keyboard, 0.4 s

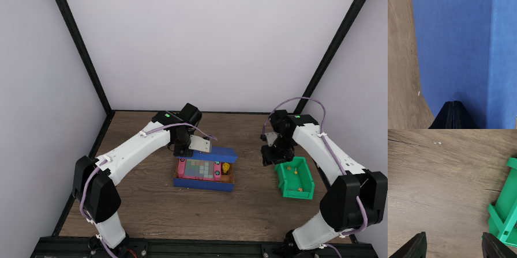R 317 649 419, -1 100 7, 98 0 19, 42. L -12 610 455, 20 92 33, -9 36 -93, 0. Camera 804, 1 73 68, 100 -1 0

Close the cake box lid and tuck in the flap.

R> x1 L> a2 f32 s14 k3 j1
